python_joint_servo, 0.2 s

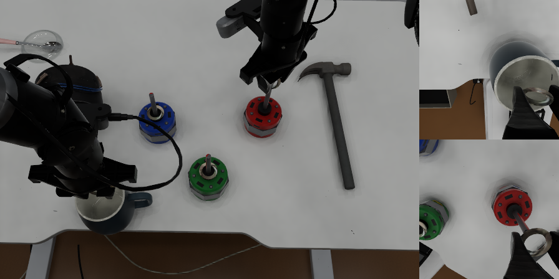R joints 27 128 -92 -2 57 -13, 392 -112 151, 0 0 -100, 65 -76 0, 31. L joints -39 106 -36 15 20 -52, 206 166 112, 1 -1 -100, 1 -100 1, 31. Camera 4 -7 685, 45 0 -89, 1 -100 1
right.servo_j([0.479, 2.238, -1.609, -0.041, 0.997, -0.227])
right.gripper.move(0.031)
left.servo_j([-0.682, 1.850, -0.624, 0.264, 0.347, -0.914])
left.gripper.move(0.031)

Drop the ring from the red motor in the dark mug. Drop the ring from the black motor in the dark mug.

right.gripper.move(0.022)
left.servo_j([-0.686, 1.848, -0.623, 0.266, 0.354, -0.921])
left.gripper.move(0.020)
